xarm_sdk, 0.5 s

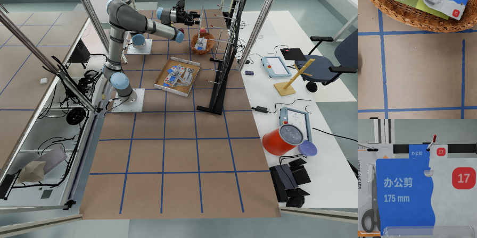R 590 0 451, 95 -31 1, -31 -95 0, 82. L 469 371 354, 0 0 -100, 0 -100 0, 87. Camera 433 -1113 997, -1 48 -87, 100 -1 -1
right.set_servo_cartesian([590.5, -0.3, 450.8, -31.2, -89.6, -166.7])
right.set_gripper_position(795)
left.set_servo_cartesian([468.8, 370.7, 353.7, 179.7, 0.0, 0.0])
left.set_gripper_position(847)

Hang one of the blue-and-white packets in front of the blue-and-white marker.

right.set_servo_cartesian([664.7, -36.9, 489.6, -39.2, -89.3, -154.5])
right.set_gripper_position(399)
left.set_servo_cartesian([468.7, 370.9, 353.7, 179.7, 0.1, 0.0])
